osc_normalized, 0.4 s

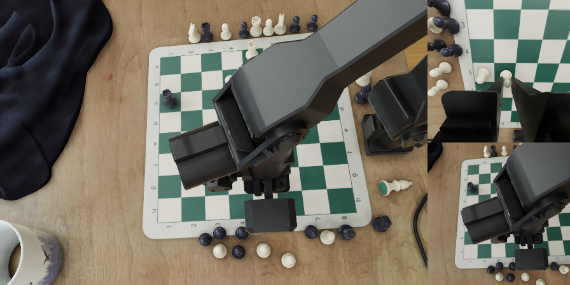R 196 65 43, 0 0 -100, 2 -100 0, 9. Camera 221 204 563, 9 -35 -93, -99 1 -10

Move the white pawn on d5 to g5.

[0.002, 0.007, -0.043, 0.013, 0.006, 0.011, 1.00]
